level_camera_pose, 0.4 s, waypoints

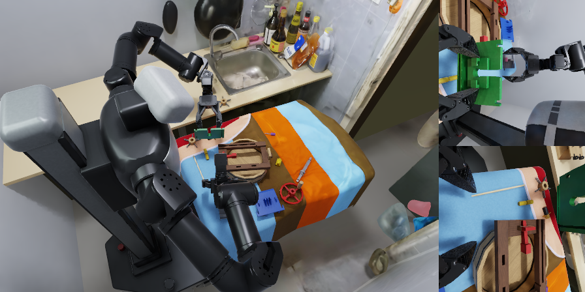R -5 1067 561, -5 81 58, 100 1 6, 92. L -49 966 753, 4 45 -89, -100 1 -4, 60. Camera 1146, 0 82 57, 100 0 0
R499767390495581558600501506092 L488741438504545411400501496060

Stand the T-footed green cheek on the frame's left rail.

R499767390495581558600502506092 L481751432506526404400500493019
